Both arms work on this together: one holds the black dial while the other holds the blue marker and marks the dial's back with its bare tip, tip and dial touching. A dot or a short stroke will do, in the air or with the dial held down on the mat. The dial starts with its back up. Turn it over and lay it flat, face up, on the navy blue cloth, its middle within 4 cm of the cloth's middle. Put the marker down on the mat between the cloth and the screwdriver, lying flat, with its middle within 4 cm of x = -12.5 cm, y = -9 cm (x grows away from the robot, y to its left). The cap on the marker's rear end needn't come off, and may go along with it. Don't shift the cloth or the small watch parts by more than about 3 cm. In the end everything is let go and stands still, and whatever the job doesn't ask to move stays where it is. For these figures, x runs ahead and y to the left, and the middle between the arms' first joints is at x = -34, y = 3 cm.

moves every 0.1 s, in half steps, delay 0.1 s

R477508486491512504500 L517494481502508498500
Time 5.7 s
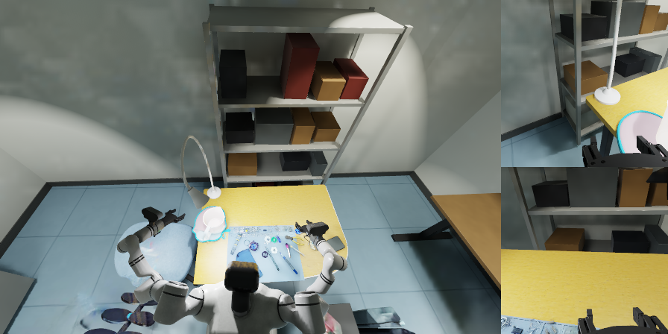C549 R585766372482559579598502520062e577754276 L404764383536557574590498458062e404743286

R456518469481524507500 L536488461505514493500
R439522464477524510500 L542488452504516491500
R443524464477526510500e479504510 L542490450504516491500
R443522466477526508493e488500514 L540488452504518491500
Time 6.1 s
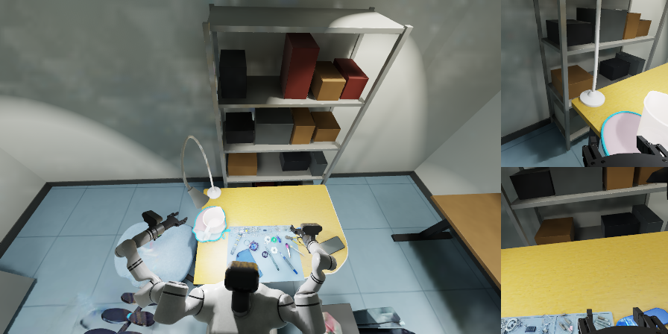C549 R577770366491568573599510503062e571755279 L411762376546553572586495449062e404744282

R449522465477526506493 L540490452504518491500
R449518466477526508493 L540488454504516491500
R441518466479526508500e481488550 L540488452504516491500
R443516466479526508500e483488542 L540488454504518491500
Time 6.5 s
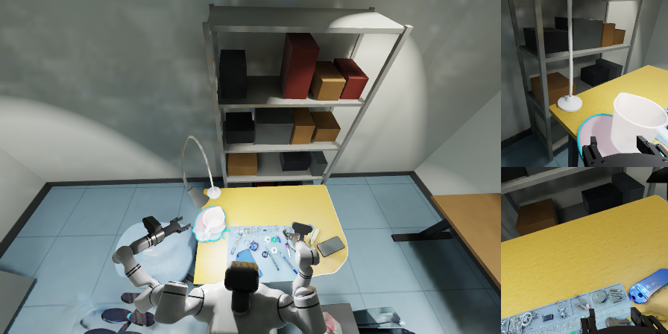C549 R566774359500580560597516480055e567754285 L419759366557547567579492439062e405745279

R451514466481524506500 L539490454505518493500
R449516466479526508494 L539488454504516491500
R445518467477526510494 L539488454504516491500
R464524458472528503494e610402590 L539488456506518491500
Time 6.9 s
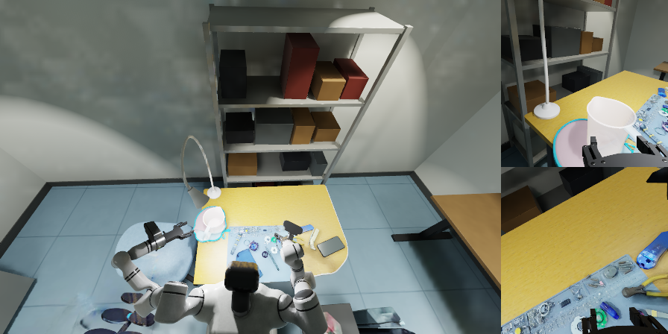C549 R553777353502587549589520460051e569749295 L427756357568541561570490429062e406746276

R467524455470530503500e550414584 L537488457504518491500
R463516464474528503500e504440564 L537490457504516491500e497500474
R456514471477524506500 L535488459505516493500e497498470
R452514472477524508500 L529488460505516493500
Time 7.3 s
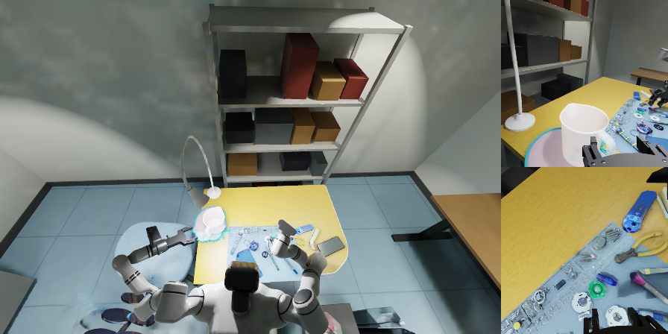C549 R545782345507595530577514437047e578735309 L435754348577534553559489420062e406747273

R454514470477524508500e470486524 L530488462505516493500
R471508483487512504500 L520494476503510493500
R475508486489512506500 L517496481503508495500e492494479
R474510482487516506500e496486513 L518496478503510495500e489492475
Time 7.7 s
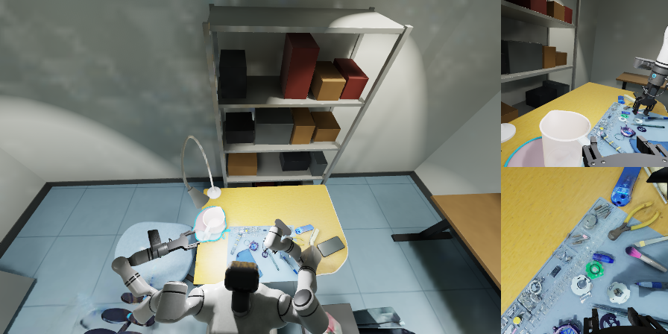C549 R538785340505599516566509425047e573733313 L441752342584529546551490415062e406747270

R472508483487514506500e501480516 L511492480503508495500
R484502493492508503500 L508494486501506496500
R488502492492508501500 L508498488502506498500
R488504492492510503500 L508498488502506498500e491492485
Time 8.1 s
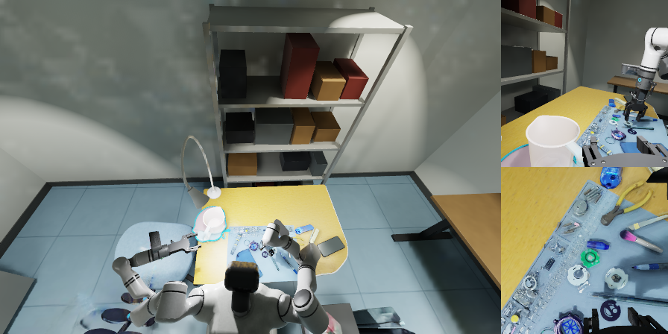C549 R534786338503600508558505419047e572730315 L443751339587526542546490412062e405746267

R486504490492510503500e512478512 L510496488502506498500e489490484
R488504490492508503500e517470515 L503496491502502498500
R491502497494508503500 L504498491502504498500
R491504496492510503500 L508498490502506498500
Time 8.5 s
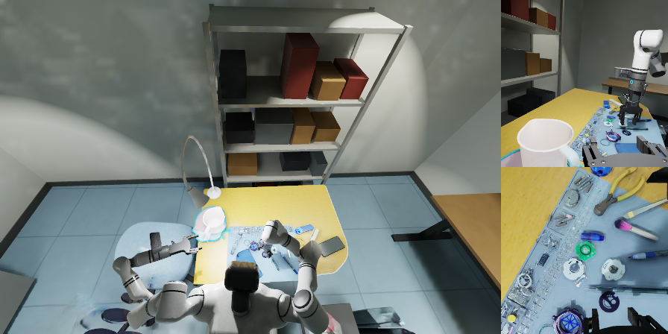C549 R531787336501600502553502415047e573728317 L445750336589524539542490410062e404745266

R493502495494504503500 L507498495
R494500499e512478510 Le490492490
Re512478510 Le490490488
R503498504 L494500501
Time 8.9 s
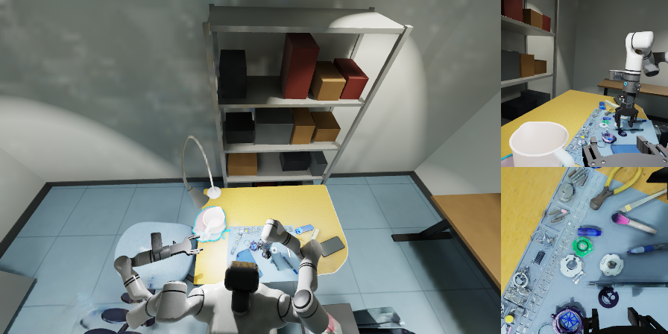C549 R530787335499600499550500414047e574726317 L446750335590523537540491409062e403744265

hold
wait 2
R506516501
R511530502502502498500
R512530500
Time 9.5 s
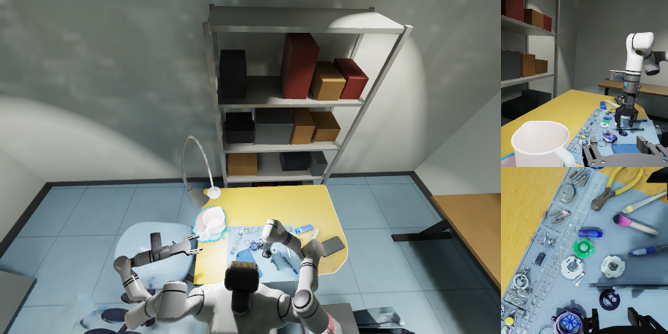C549 R530789335500600500550500414047e575725317 L446750335590523537540491409062e403744265

R506526499e517496495
R504522499e516492499
R505516503
R502510502
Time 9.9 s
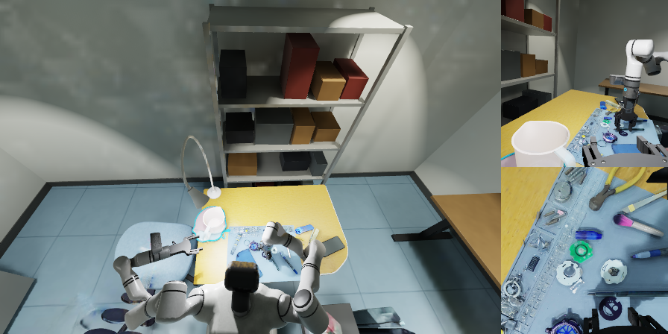C549 R532794335500600500550500413047e578726316 L446750336590523537540491409062e403744265

R502510500
R500514500
R500516498
R500512498
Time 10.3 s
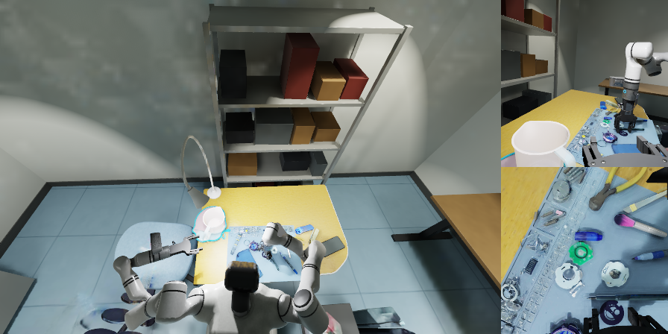C549 R532796336501600501550500413047e578727316 L446750336590523537540491409062e403744265

R500510498
R498506500498500500494
R498502498498500500494
R500500498500498500488
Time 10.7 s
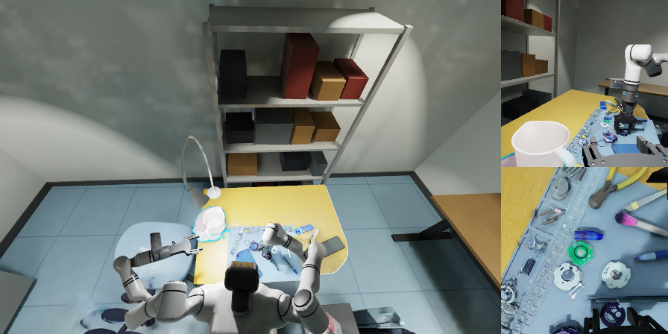C549 R532798336500600500549500413043e578727315 L446750336590523537540491409062e403744265

R500500498500498500488
R500502500500500500488
R500502500500500500488
R502502500500500500494
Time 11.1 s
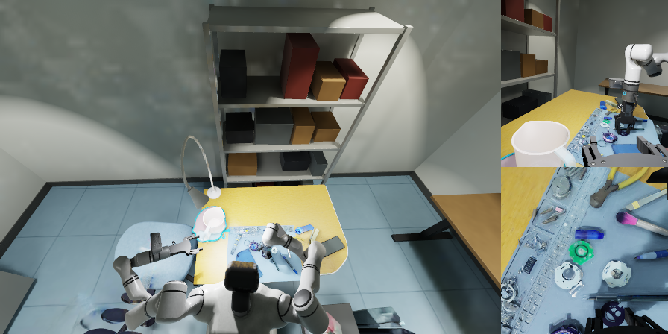C549 R532798336500600500550500413037e578727315 L446750336590523537540491409062e403744265

R502500498500500500494
R500500498500500500494
R500502500500500500504
R502502500
